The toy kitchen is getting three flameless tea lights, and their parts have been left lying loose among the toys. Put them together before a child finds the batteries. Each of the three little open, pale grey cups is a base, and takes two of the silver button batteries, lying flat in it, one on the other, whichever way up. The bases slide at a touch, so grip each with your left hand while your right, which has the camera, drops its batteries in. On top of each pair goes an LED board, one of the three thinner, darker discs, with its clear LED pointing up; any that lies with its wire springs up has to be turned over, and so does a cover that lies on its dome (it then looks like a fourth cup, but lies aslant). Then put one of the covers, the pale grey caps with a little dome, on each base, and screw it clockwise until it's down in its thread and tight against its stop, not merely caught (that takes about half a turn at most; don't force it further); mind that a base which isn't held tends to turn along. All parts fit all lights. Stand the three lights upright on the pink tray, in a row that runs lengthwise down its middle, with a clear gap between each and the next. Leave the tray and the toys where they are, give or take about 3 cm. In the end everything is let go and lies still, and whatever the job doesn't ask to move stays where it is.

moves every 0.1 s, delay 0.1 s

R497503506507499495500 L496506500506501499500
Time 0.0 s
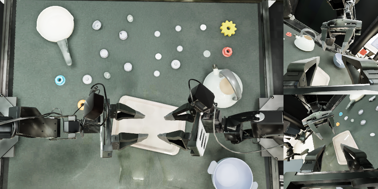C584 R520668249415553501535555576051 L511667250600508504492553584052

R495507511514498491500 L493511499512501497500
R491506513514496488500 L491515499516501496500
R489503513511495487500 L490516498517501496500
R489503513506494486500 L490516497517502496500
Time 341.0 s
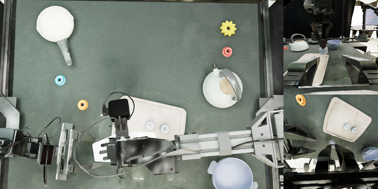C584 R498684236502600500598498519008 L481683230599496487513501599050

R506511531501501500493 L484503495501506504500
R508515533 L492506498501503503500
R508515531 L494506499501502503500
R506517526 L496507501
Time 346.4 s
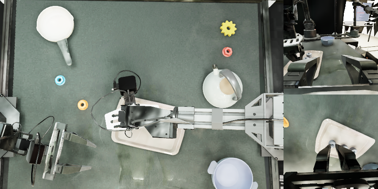C584 R502706254502600501598498518012 L476684228598501478522501598050

R499499500
hold
R500499500500500500511
R500499501500500500511
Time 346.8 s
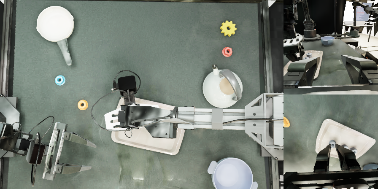C584 R501706254502600501598498518013 L476684228598501478522501598050

R500499500500500500507
hold
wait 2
R499484500
R499470499
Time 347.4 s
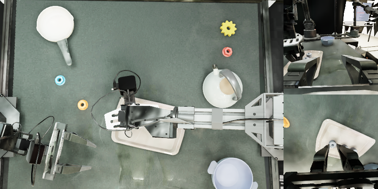C584 R501706254502600501598498518021 L476684228598501478522501598050

R500458495500500501508
R501454490500500502508
R502458482500500502516
R503464476500500501512
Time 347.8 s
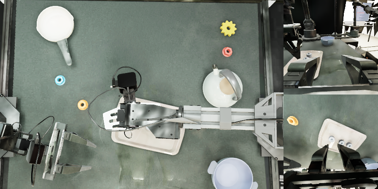C584 R502694254502600501598498518031 L476684228598501478522501598050

R502478480500499501507
R500488487
R499495495
R500496496
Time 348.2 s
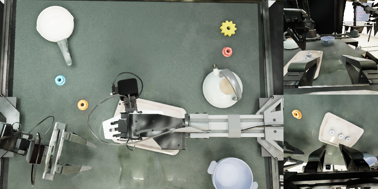C584 R502687249501600501598499519040 L476684228598501478522501598050

R500497497
R500497497
R500497497
R500499498
hold
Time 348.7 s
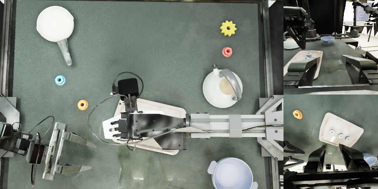C584 R502686249501600501598499518040 L476684228598501478522501598050

hold
R500499498
hold
hold
hold
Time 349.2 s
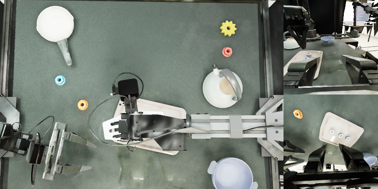C584 R502686248500600501598499518040 L476684228598501478522501598050

hold
hold
hold
hold
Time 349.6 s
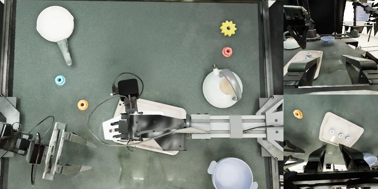C584 R502686248500600501598499518040 L476684228598501478522501598050

hold
hold
hold
hold
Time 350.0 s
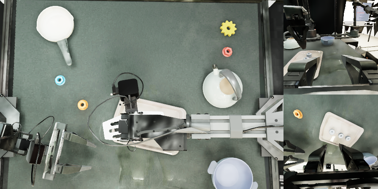C584 R502686248500600501598499518040 L476684228598501478522501598050

hold
hold
hold
hold
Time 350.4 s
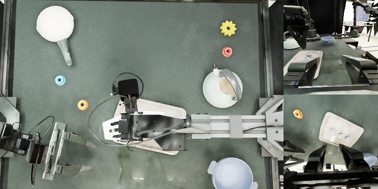C584 R502686248500600501598499518040 L476684228598501478522501598050

done
